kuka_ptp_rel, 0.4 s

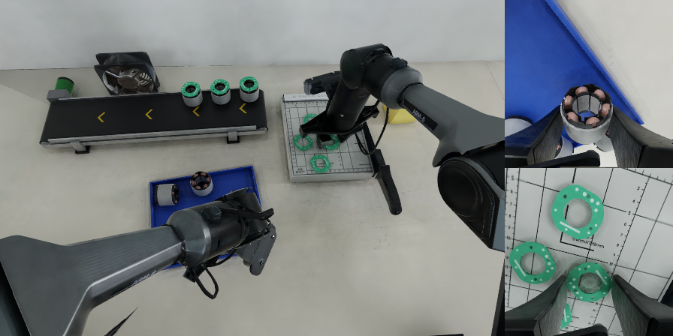R joints 15 131 -104 2 65 -2, 449 -176 16, 2 1 -100, 27 -96 -1, 43. L joints -54 114 -66 22 59 52, 239 90 13, 14 33 -94, -88 47 3, 43. Camera 89 9 589, 46 -2 -89, -4 -100 0

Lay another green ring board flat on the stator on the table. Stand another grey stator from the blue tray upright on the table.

R: PTP_REL {A1 0.20, A2 -1.04, A3 -0.57, A4 -0.42, A5 0.87, A6 0.36}
R: GRIP(36.0)
L: PTP_REL {A1 6.53, A2 -6.67, A3 1.53, A4 -10.82, A5 -2.08, A6 13.34}
L: GRIP(36.8)
